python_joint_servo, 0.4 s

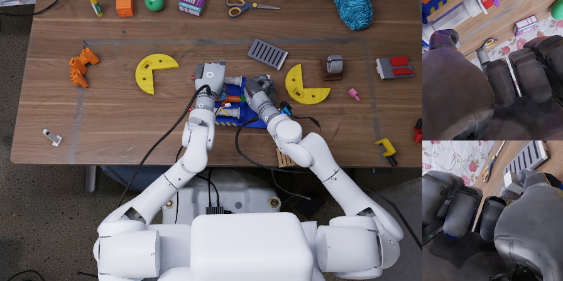R joints -56 -39 -28 -124 -139 33 20, 556 -147 92, 82 -52 -26, -54 -84 -4, 16, tips -54 -155 227, -52 -177 226, -25 -142 130, -7 -151 124, 12 -154 121. L joints 51 21 45 -116 87 37 -24, 553 6 128, 42 -7 -90, 90 17 41, 35, tips -55 143 227, -55 188 228, -20 146 129, -1 148 123, 18 153 118. Camera -14 54 1279, 29 -1 -96, -2 -100 0
right.servo_j([-0.985, -0.674, -0.492, -2.160, -2.420, 0.570, 0.343])
right.gripper.move(0.016)
right.move_thumb(-0.054, -0.155, 0.227)
right.move_index(-0.052, -0.177, 0.226)
right.move_middle(-0.025, -0.142, 0.130)
right.move_ring(-0.007, -0.151, 0.124)
right.move_little(0.012, -0.154, 0.121)
left.servo_j([0.887, 0.369, 0.789, -2.027, 1.514, 0.653, -0.423])
left.gripper.move(0.035)
left.move_thumb(-0.055, 0.143, 0.227)
left.move_index(-0.055, 0.188, 0.228)
left.move_middle(-0.020, 0.146, 0.129)
left.move_ring(-0.001, 0.148, 0.123)
left.move_little(0.018, 0.153, 0.118)

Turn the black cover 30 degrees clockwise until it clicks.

right.servo_j([-0.969, -0.791, -0.470, -2.134, -2.407, 0.508, 0.138])
right.gripper.move(0.017)
right.move_index(-0.052, -0.176, 0.226)
left.gripper.move(0.037)
left.move_thumb(-0.054, 0.144, 0.227)
left.move_index(-0.055, 0.187, 0.227)
